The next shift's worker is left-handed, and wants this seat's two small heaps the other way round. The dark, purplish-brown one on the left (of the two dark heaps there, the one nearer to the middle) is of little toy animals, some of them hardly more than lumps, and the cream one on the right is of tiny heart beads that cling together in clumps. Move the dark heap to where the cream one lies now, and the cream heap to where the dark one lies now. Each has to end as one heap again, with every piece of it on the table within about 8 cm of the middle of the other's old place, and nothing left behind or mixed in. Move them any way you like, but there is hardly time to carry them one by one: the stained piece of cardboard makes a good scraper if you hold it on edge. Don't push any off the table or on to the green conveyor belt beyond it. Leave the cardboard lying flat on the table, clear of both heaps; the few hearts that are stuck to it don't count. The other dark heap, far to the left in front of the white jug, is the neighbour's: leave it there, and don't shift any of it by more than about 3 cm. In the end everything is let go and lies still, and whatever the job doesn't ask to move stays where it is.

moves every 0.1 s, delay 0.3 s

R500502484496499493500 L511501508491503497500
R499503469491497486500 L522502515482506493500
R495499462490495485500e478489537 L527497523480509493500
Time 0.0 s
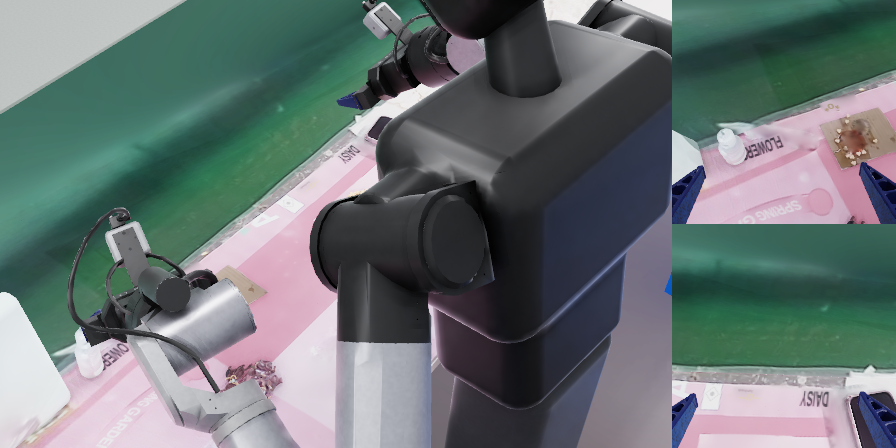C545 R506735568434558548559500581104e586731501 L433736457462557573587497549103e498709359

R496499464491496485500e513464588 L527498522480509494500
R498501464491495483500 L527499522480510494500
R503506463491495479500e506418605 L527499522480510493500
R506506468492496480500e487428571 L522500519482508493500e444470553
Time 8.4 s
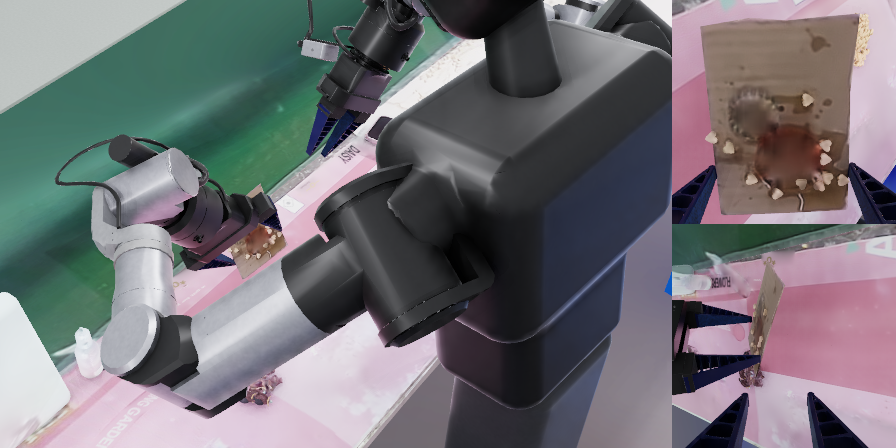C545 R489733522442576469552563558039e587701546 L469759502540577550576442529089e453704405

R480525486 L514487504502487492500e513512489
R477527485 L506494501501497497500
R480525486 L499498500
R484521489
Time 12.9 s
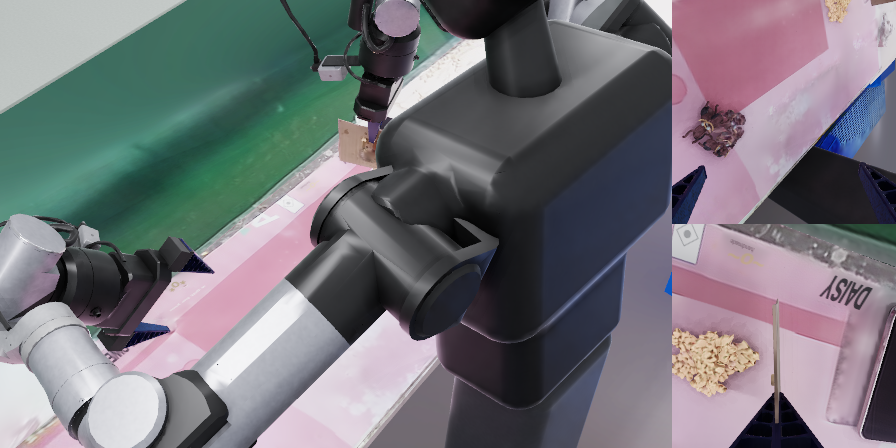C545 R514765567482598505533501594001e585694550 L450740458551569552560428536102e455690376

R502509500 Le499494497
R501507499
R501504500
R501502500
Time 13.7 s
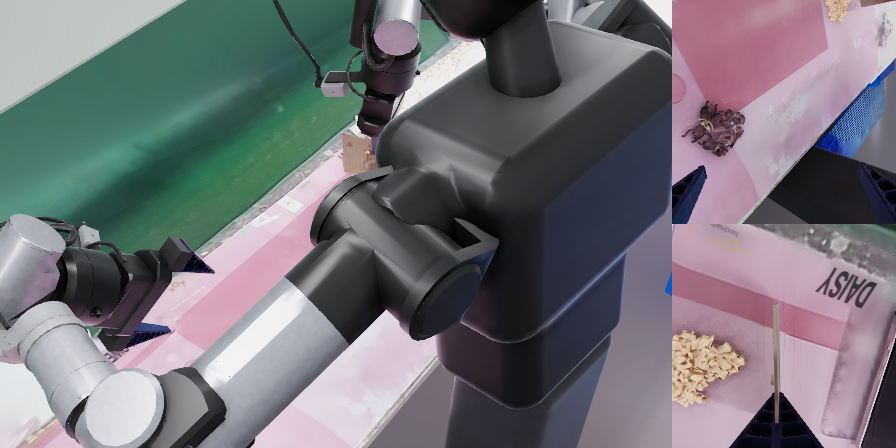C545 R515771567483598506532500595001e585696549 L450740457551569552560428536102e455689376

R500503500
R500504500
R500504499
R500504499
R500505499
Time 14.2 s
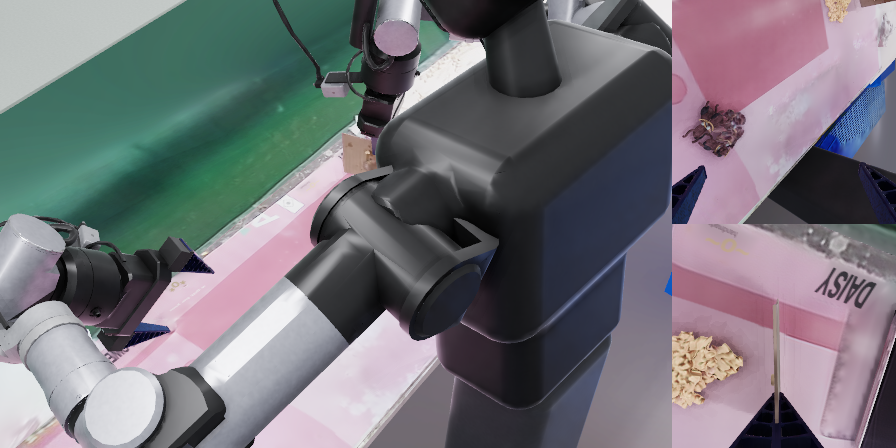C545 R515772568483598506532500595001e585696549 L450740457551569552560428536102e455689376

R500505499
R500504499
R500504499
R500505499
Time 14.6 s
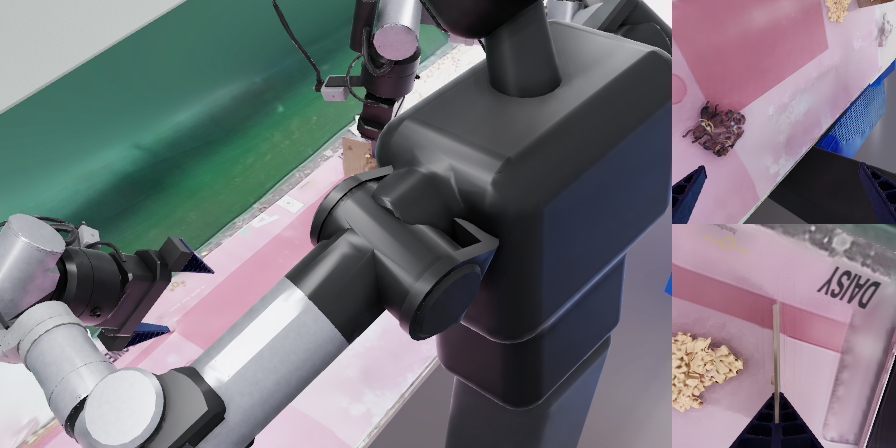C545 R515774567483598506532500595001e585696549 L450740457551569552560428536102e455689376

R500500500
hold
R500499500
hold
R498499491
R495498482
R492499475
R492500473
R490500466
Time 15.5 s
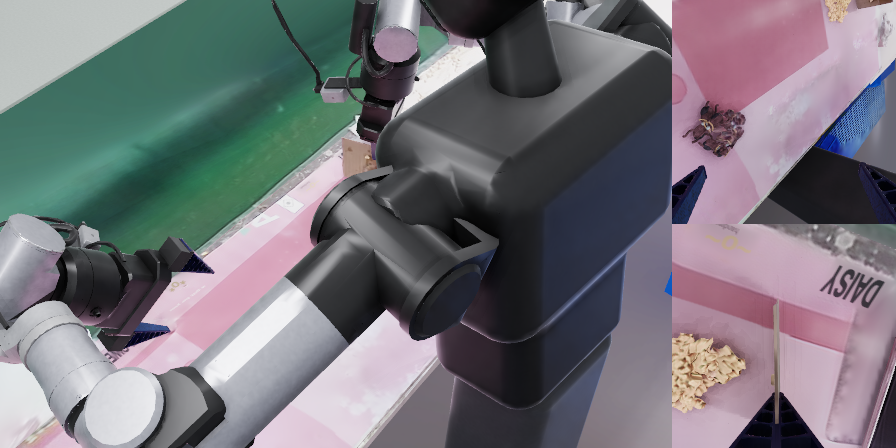C545 R514774566483598506533500594001e584697548 L450740457551569552560428536102e455689376

R488499461
R486499457
R485499458
R485499458
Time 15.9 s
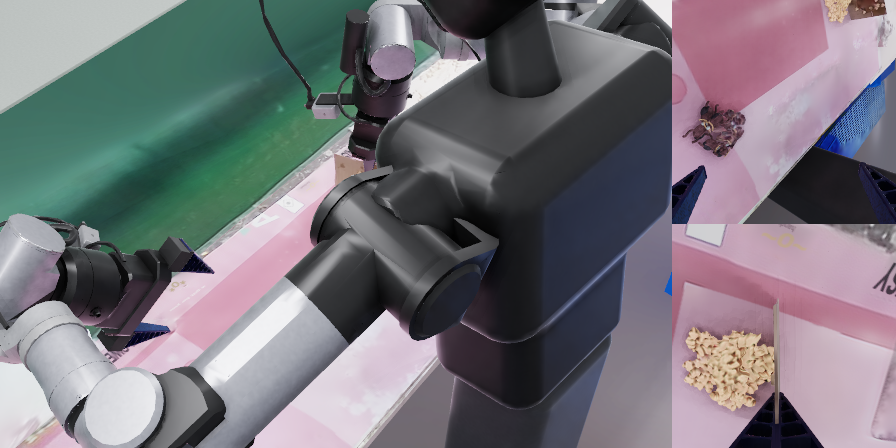C545 R511774554483598506533500594001e582700547 L450740457551569552560428536102e455689376

R486499459
R486498458
R486499458
R486499459
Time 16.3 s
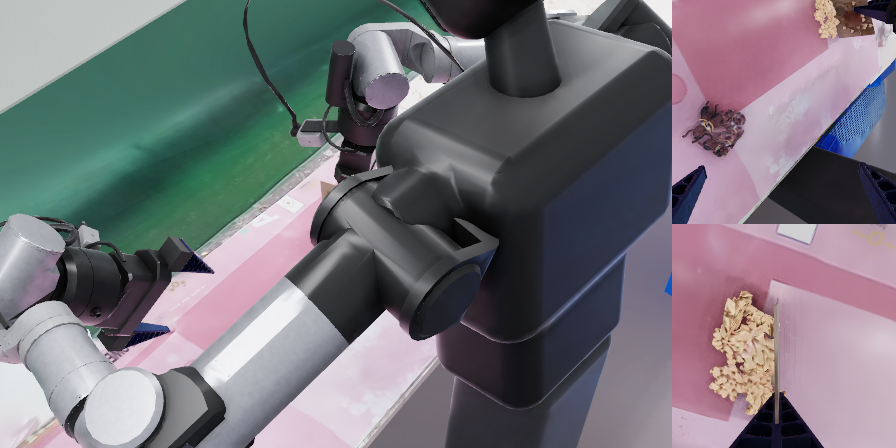C545 R504774535483598506533500594001e575704542 L450740457551569552560428536102e455689376

R486499459
R489499467e480497494
R493499476e485492500
R498497494
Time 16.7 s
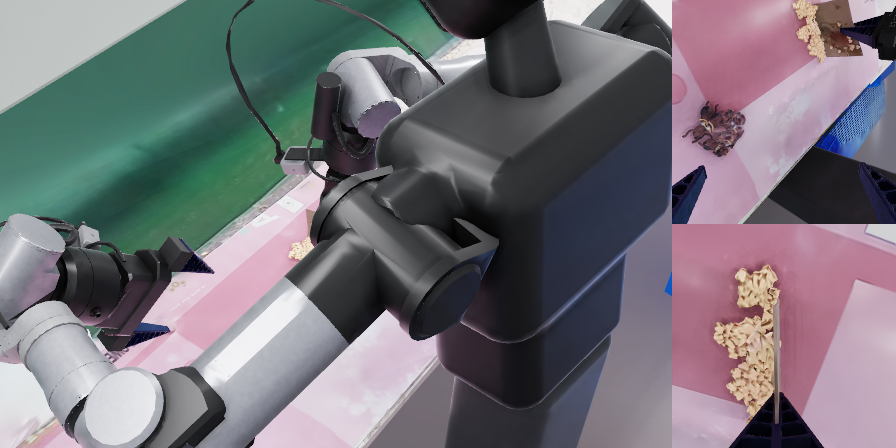C545 R499774521483598506533500594001e568707538 L450740457551569552560428536102e455689376

R501494504
R502480510
R501467510
R509464514500488501500e509469527
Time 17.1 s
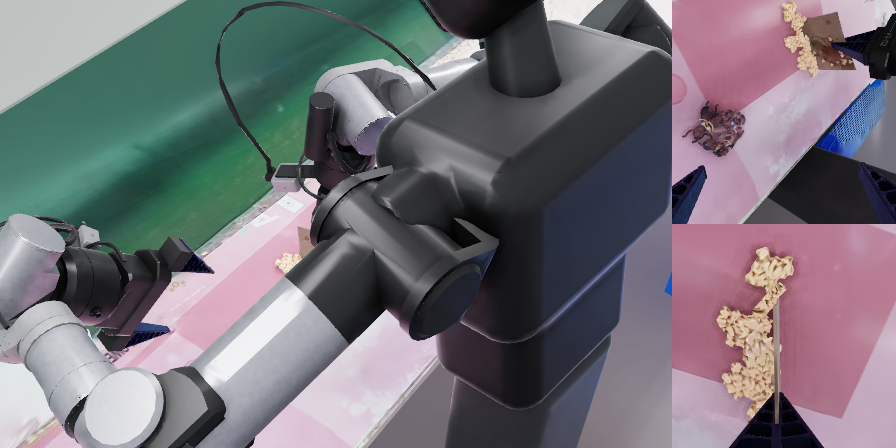C545 R497773513483598506532500595001e562705537 L450740457551569552560428536102e455689376

R520466518500475501500e521462534
R525468522501471501500
R524469518500471501500
R512480511500484501500
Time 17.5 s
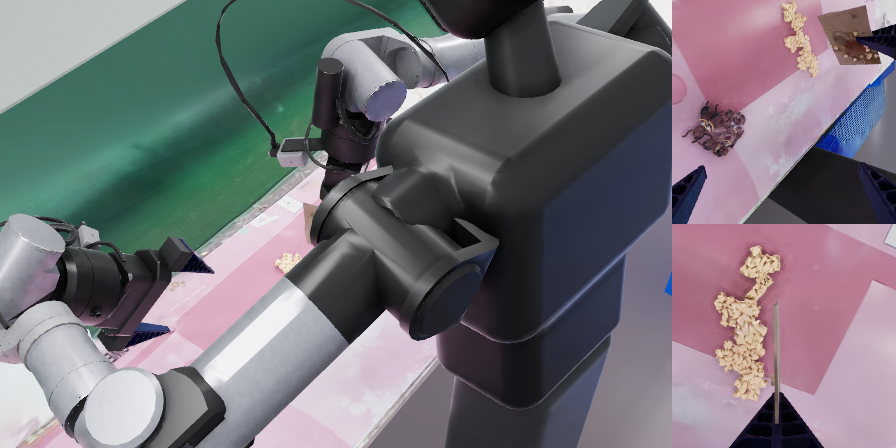C545 R501762518483599503520501598001e565698544 L450740457551569552560428536102e455689376

R502492504500496501500e505489506
Re500494502
hold
hold
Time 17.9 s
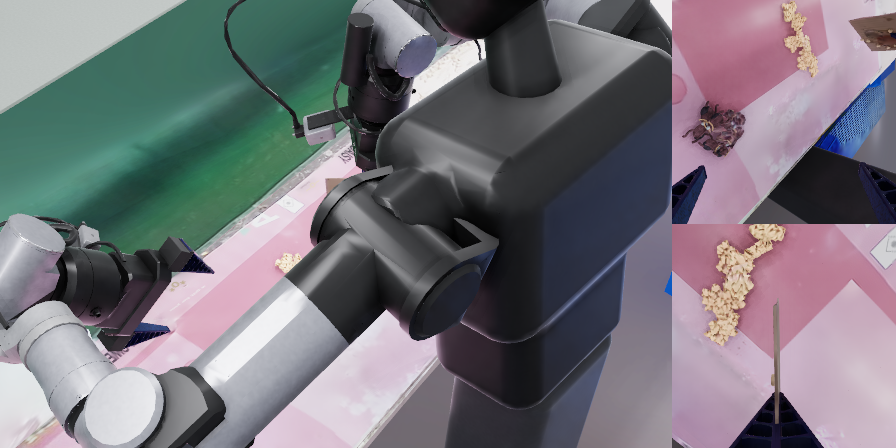C545 R508753524483598498489501599001e574689551 L450740457551569552560428536102e455689376

hold
R486505499500494500500
R472510499500489500500
R467512499500489500500
R468513500501489500500
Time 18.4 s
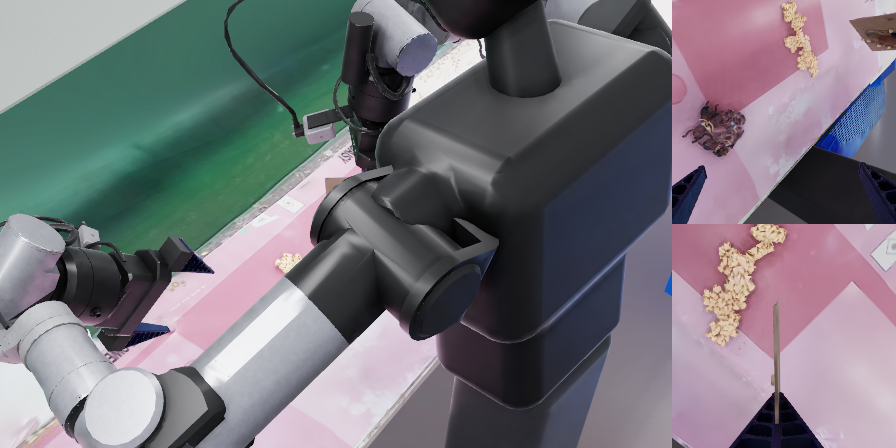C545 R507753524482598497487501599001e573688551 L450740457551569552560428536102e455689376

R467515500501488500500
R472513501500490500500
R475517501500492500500
R475522499500491500500
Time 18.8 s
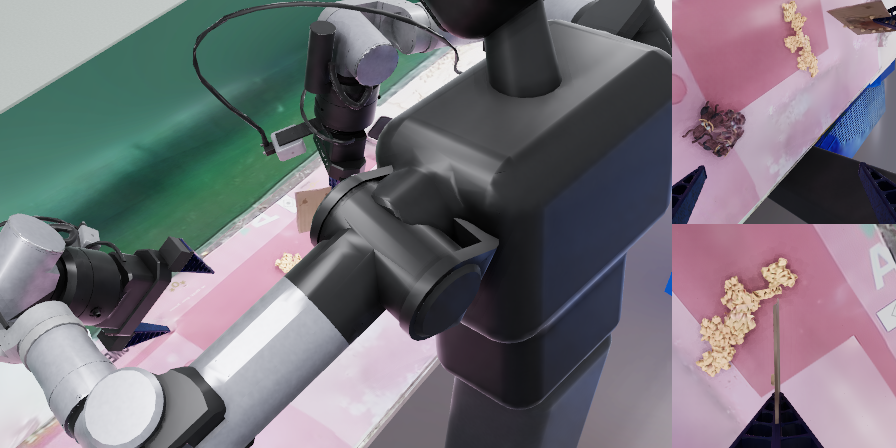C545 R495758523483598494469500595001e563689548 L450740457551569552560428536102e455689376

R484528497500494500500
R493529498
R501523496
R503513495
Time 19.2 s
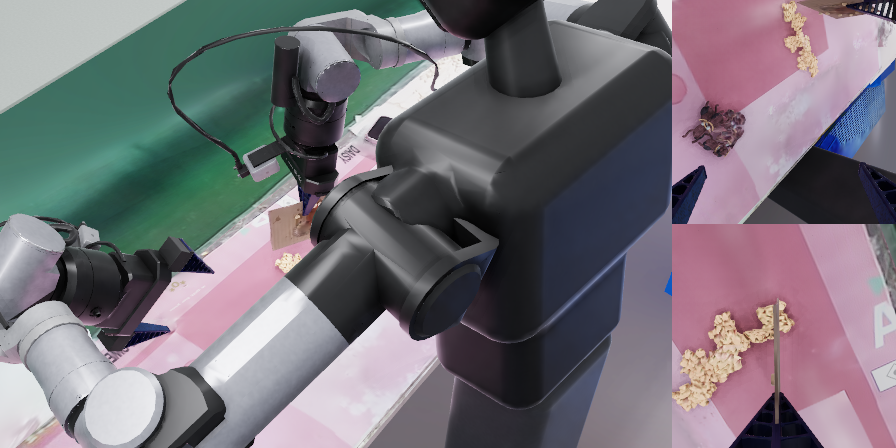C545 R484765523483598492457500590001e555691543 L450740457551569552560428536102e455689376

R505507491
R508506487
R513506479
R516505475
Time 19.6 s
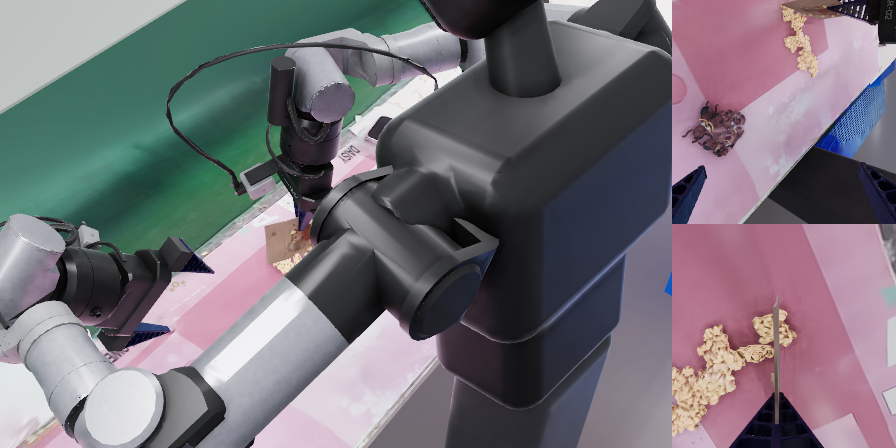C545 R483772521483598492457500590001e554694541 L450740457551569552560428536102e455689376

R519504469
R519502467
R512501478
R511501478
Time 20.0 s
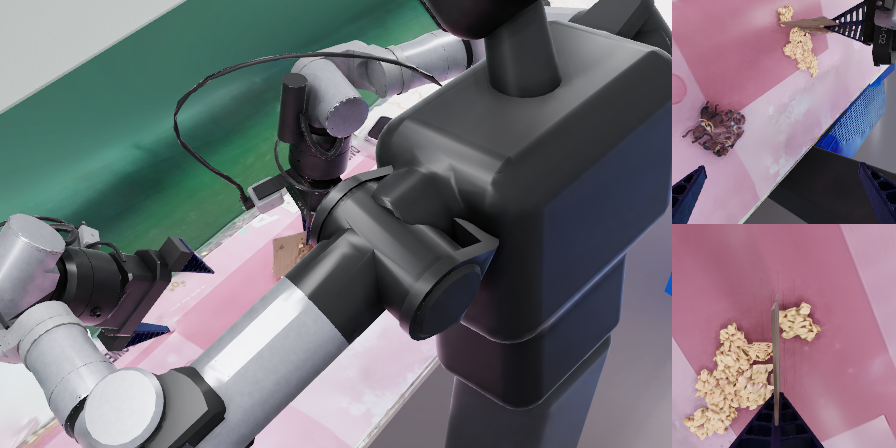C545 R487773513483598492457500590002e555696540 L450740457551569552560428536102e455689376

R514501473
R512501477
R512501479
R514500473
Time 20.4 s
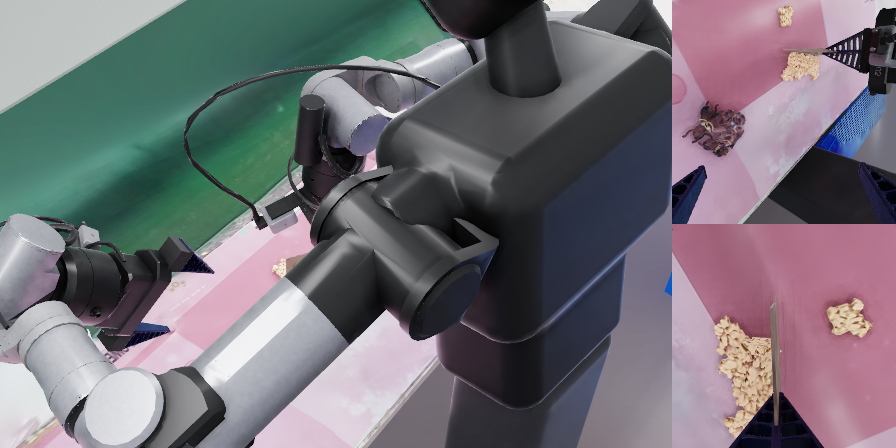C545 R492773503483598492457500590001e556699539 L450740457551569552560428536102e455689376

R511500477
R508501485
R508501486
R505498491
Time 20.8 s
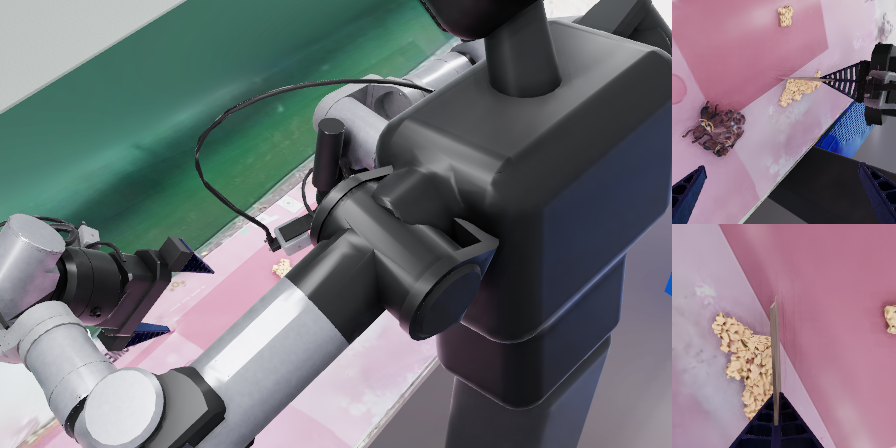C545 R497773493484598492457500590001e556701537 L450740457551569552560428536102e455689376

R499495503
R495481510
R494468510
R501465516
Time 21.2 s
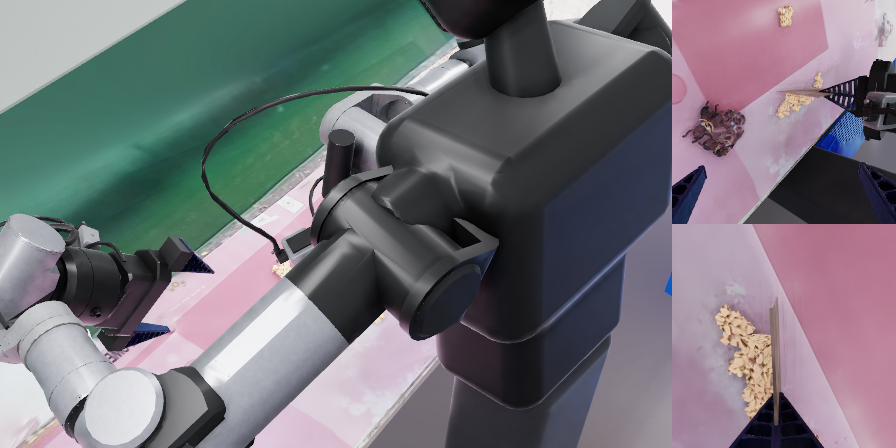C545 R500773489484598491456501590001e555702536 L450740457551569552560428536102e455689376

R510468523e510474523
R514469527e515470526
R513468527
R507481516
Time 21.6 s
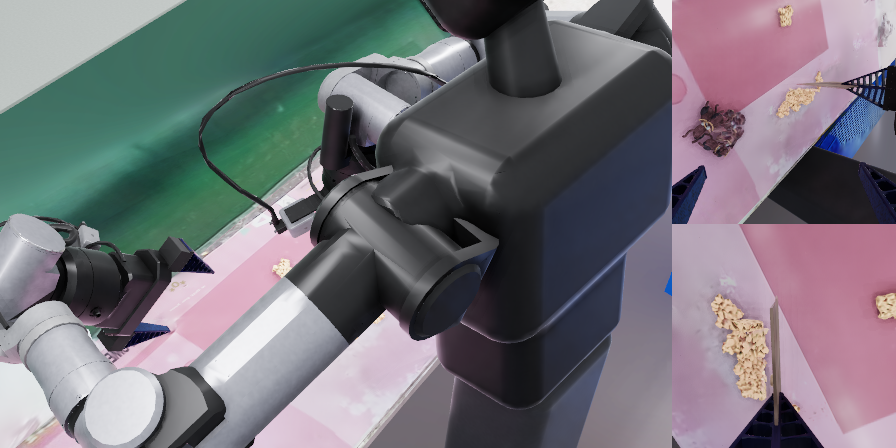C545 R500762495484598491456501590001e556696540 L450740457551569552560428536102e455689376

R501494505
hold
hold
R488503508500498500500
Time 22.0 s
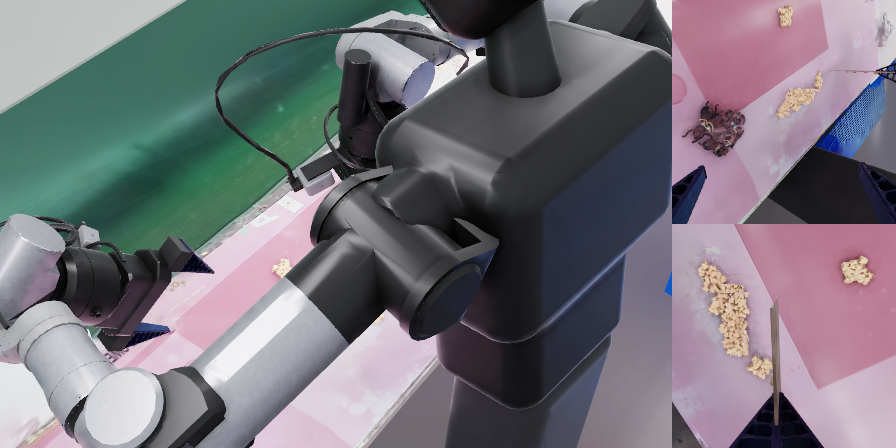C545 R505753503484598492456500590001e561688548 L450740457551569552560428536102e455689376

R476506517500497500500
R470508522500499500500
R481505514
R481505514500499500500
R475507518e488494496
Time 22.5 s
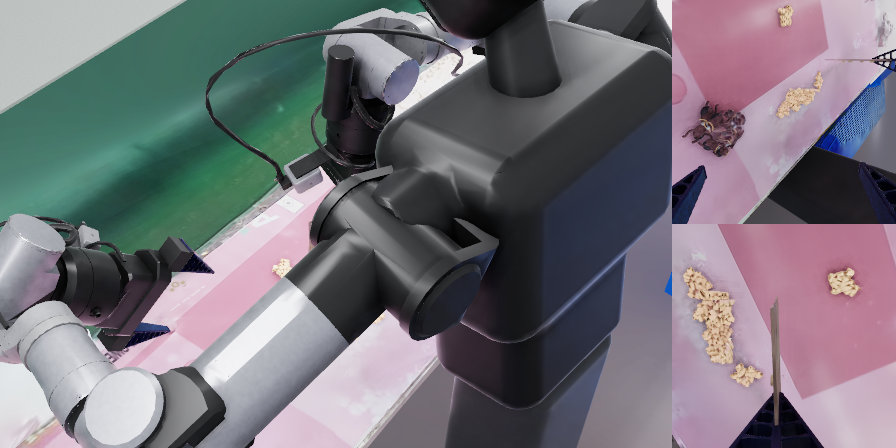C545 R499754507484598491453500588001e560688547 L450740457551569552560428536102e455689376

R471508523500499500500
R482506515
R482507514500499499500
R476509517500498500500
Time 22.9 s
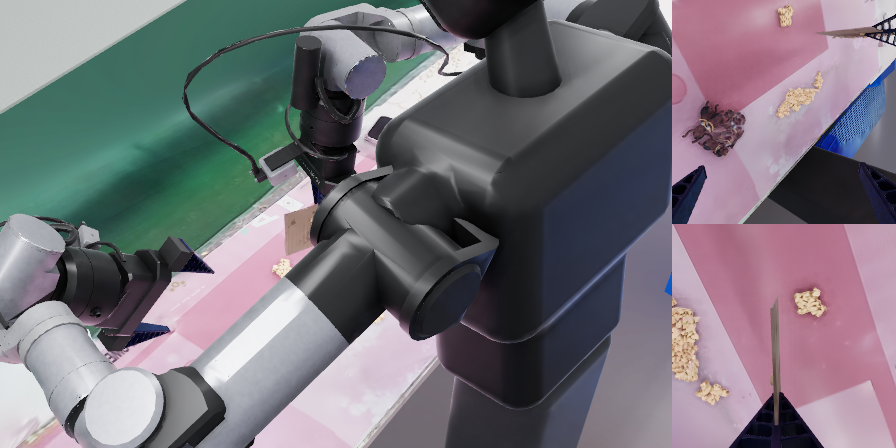C545 R490757514484598490451500587001e556686546 L450740457551569552560428536102e455689376

R473510522501499500500
R475515520501499500500
R475519518500499500500
R486513513
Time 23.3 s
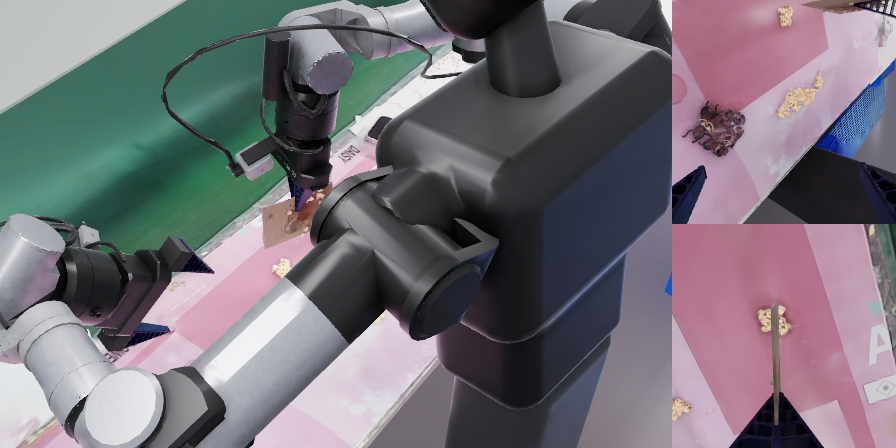C545 R481760521484598490448500585001e551686543 L450740457551569552560428536102e455689376

R494517506
R496526502
R501524498
R505514497
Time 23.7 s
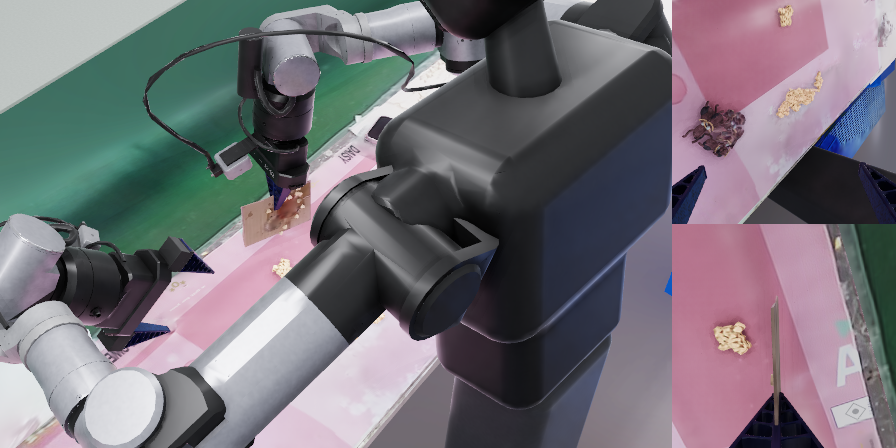C545 R473766527484598490447500585001e545687538 L450740457551569552560428536102e455689376

R506506492
R508504489
R512502484e508510501
R515502480e510512501
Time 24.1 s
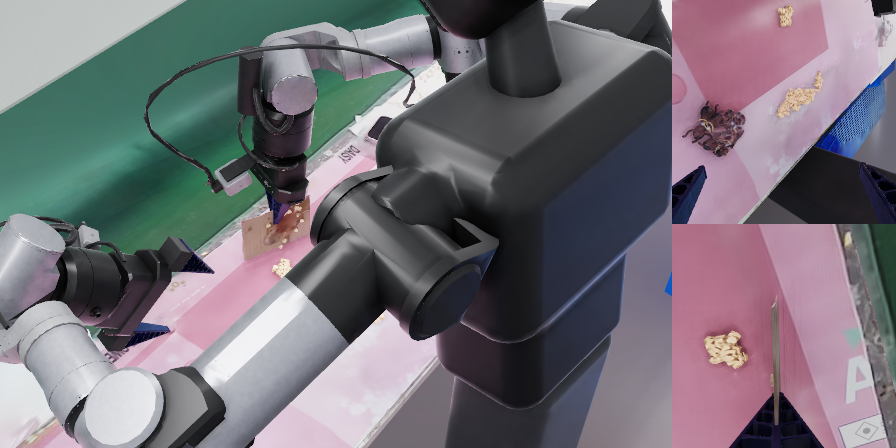C545 R473773526484598490447500585001e545690536 L450740457551569552560428536102e455689376

R518501473
R520500470
R516501476
R516501477
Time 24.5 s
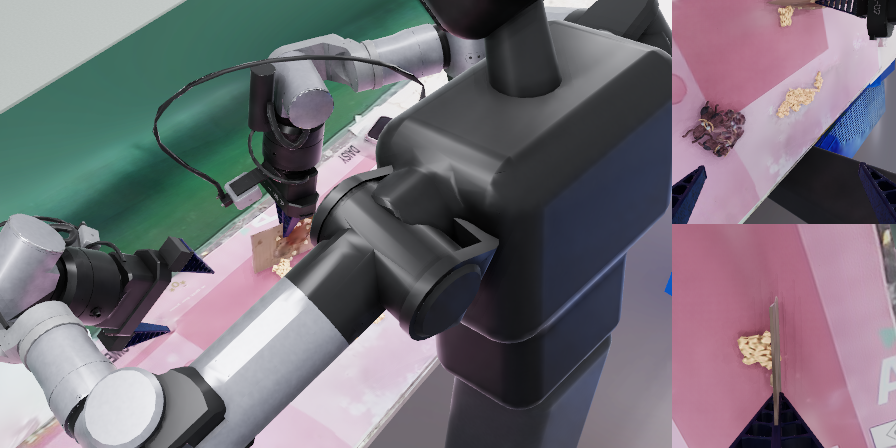C545 R478774519484598490447500585001e548693537 L450740457551569552560428536102e455689376

R519501474
R517501476
R517501477
R519500474
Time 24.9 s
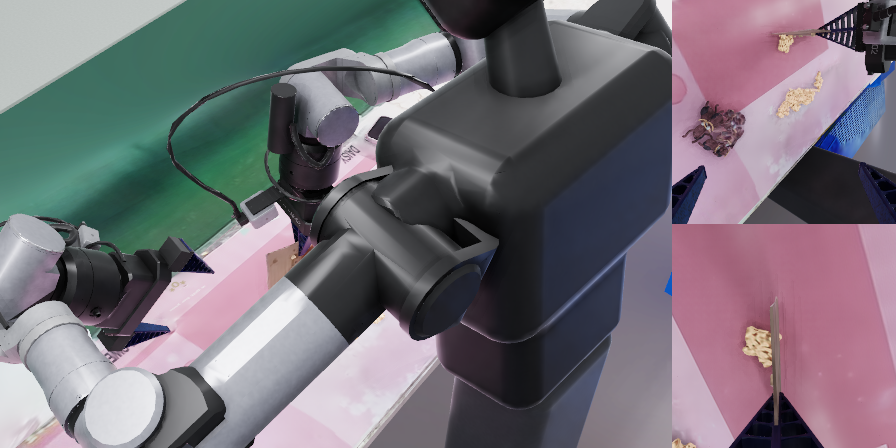C545 R484773508484598490447500585001e551696538 L450740457551569552560428536102e455689376

R516501477
R512501481e502510494
R511501484e502510494
R505497491
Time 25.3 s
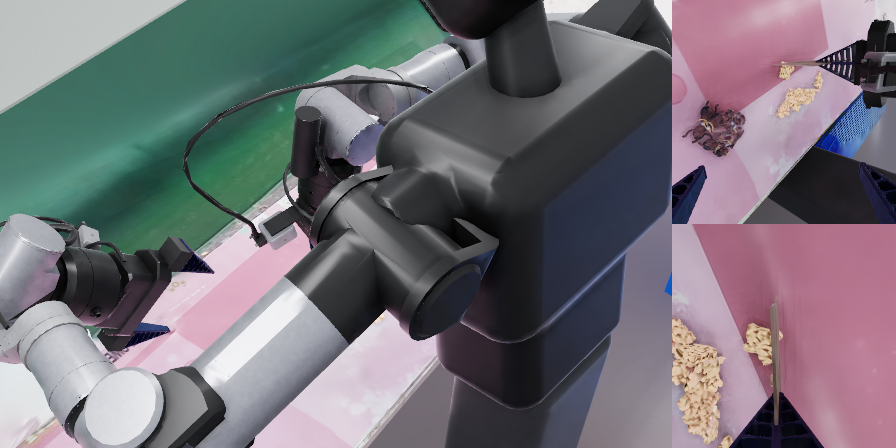C545 R491773498484598490447500585001e553699537 L450740457551569552560428536102e455689376

R498495503
R494481509
R493469510
R504465514
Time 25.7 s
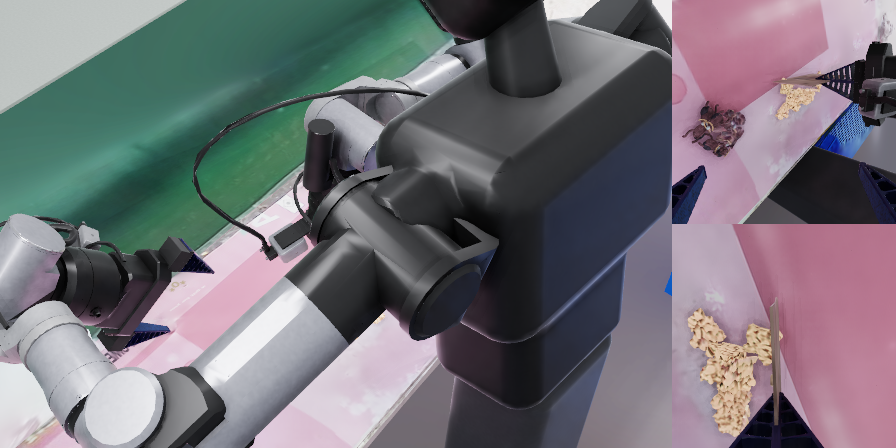C545 R494773493485598490446500584001e553700536 L450740457551569552560428536102e455689376

R517468519
R522469521
R522469519e518473524
R512481512e510479516
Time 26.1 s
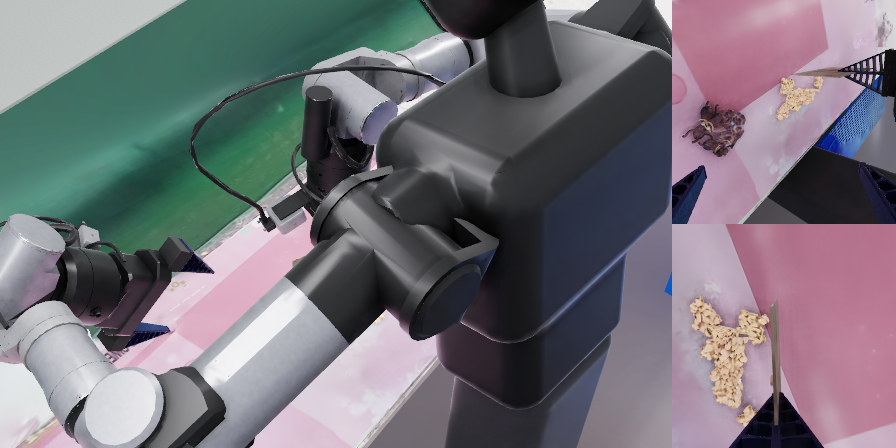C545 R497760499485598490447500585001e555694541 L450740457551569552560428536102e455689376

R502494505
hold
hold
R498498501489506500500 L506501509504498496495
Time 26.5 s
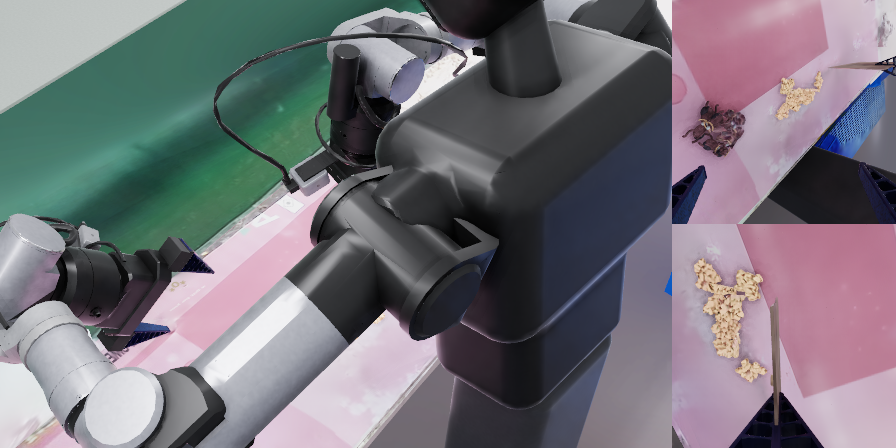C545 R502753504484598490447500585001e562688548 L450740457551569552560428536102e455690376

R495495503479512501500 L512501517507497492495
R492494509476517502500 L514501520508496490491
R493494507475517503500 L514501520508496489491
R493494508475518502500 L514501519508496489491
R493494509475518502500 L514502519508495489491
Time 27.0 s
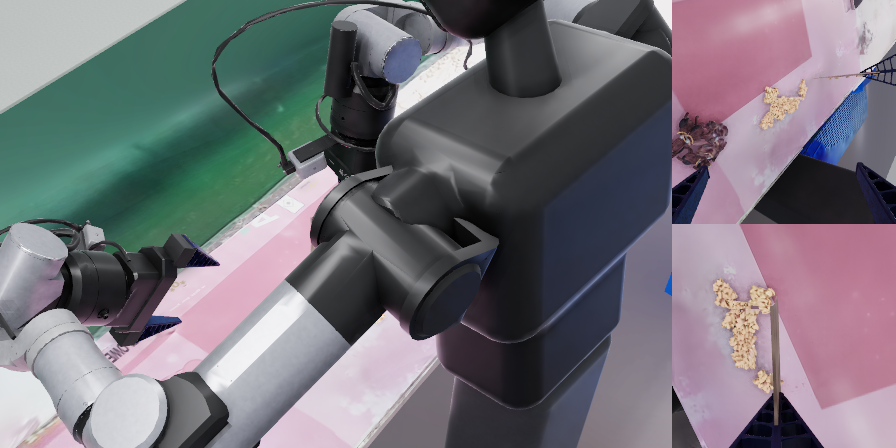C545 R501751504481594473455516588001e568690549 L453739462554561557553422533097e456693377

R493494509475517502500 L514502519508495489491
R493495509475517501500 L514502519508496489491
R493495509475518501500 L514501520508496489491
R493495509475518502500 L514501520508496489491
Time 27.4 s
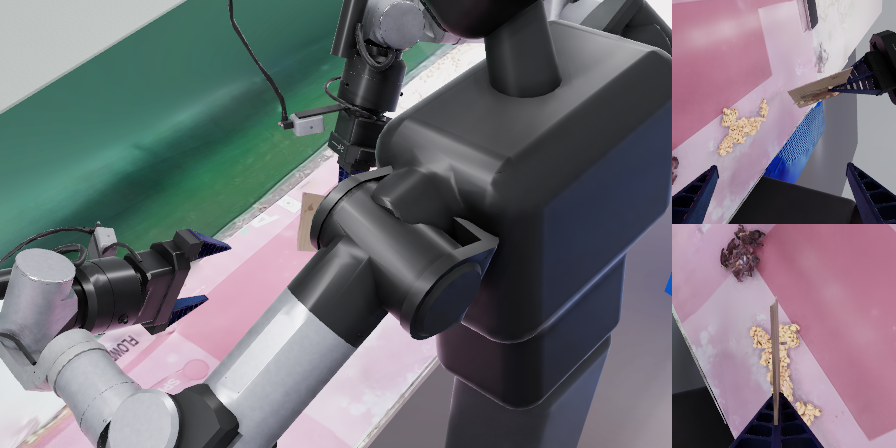C545 R498748506468578446474547584001e581695549 L458739471559545567539411525084e460701380

R493495508475517502500 L514501519508496490491
R493495509474517502500 L514502519508495489491
R493495509474517502500 L514502519508495489491
R493495509475517501500 L514502519508496489491
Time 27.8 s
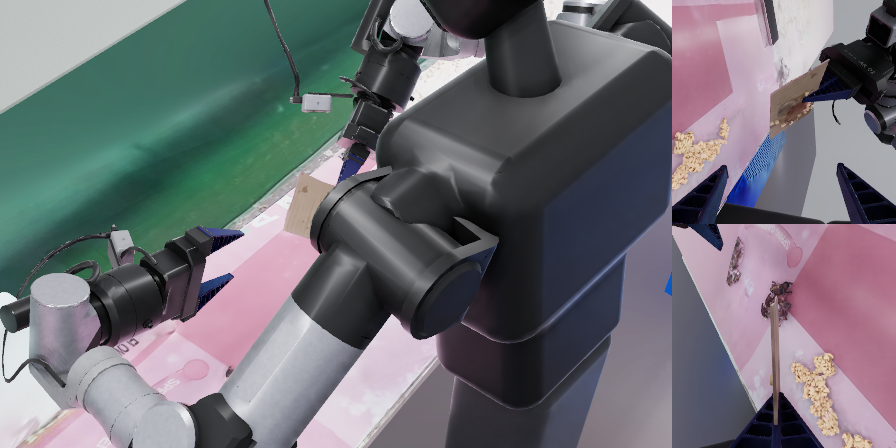C545 R496745508451554431490575566001e590702545 L464739479561527575523404516072e464709383

R493495509475516501500 L513501519508496489491
R494495509475516502500e508525472 L513501520508496489491
R494496509474517501500e509525469 L514501521504498494491
R494494509474517502500 L515501522501499498491
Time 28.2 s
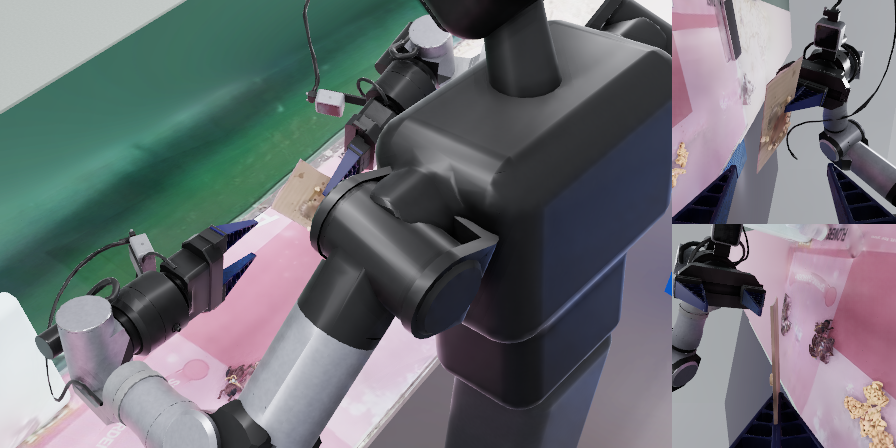C545 R493742511434526430499594535001e595710537 L470739487558509581508400505059e471717388

R497498506485510501500 L519499528501500500491
R500501503496503500500 L523499533500501500491
R499499502 L521498530500501500493
L518498524e509508515
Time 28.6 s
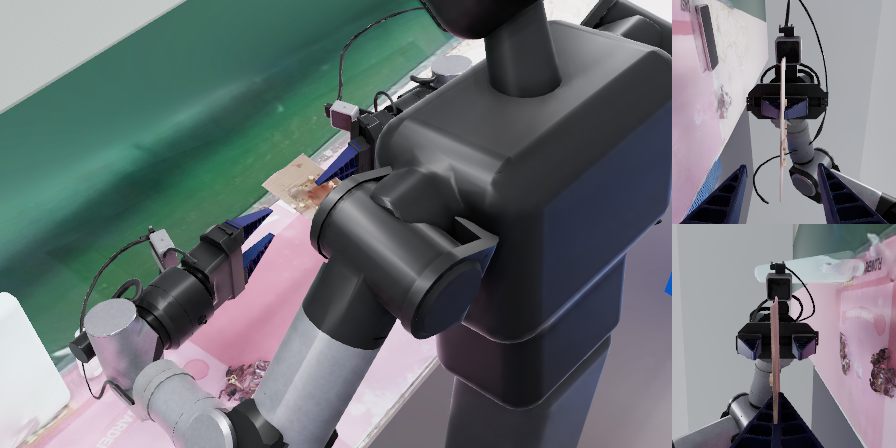C545 R490740514419501441500600502001e598719527 L476740496556500583500400500047e475721393

L513500516e508507511
L507497511
L503499505
L503499502
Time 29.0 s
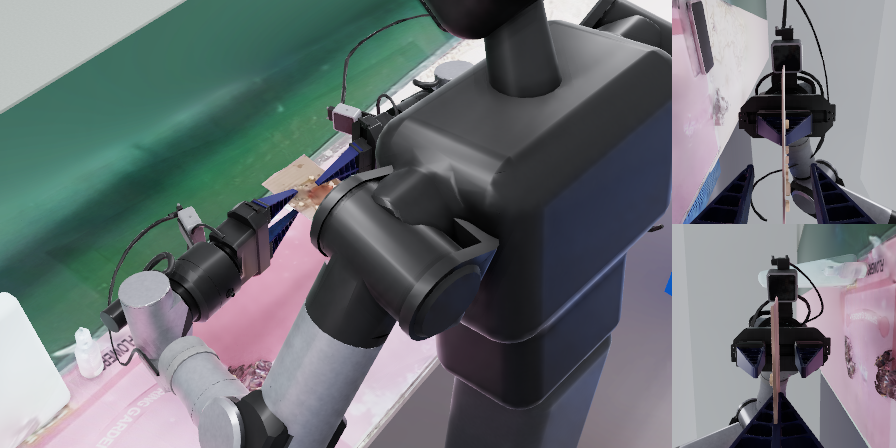C545 R490740514418500442500600500001e598720526 L484740506557501582500400501039e478724398

hold
hold
L502500502500500500461
L503500504500500500461
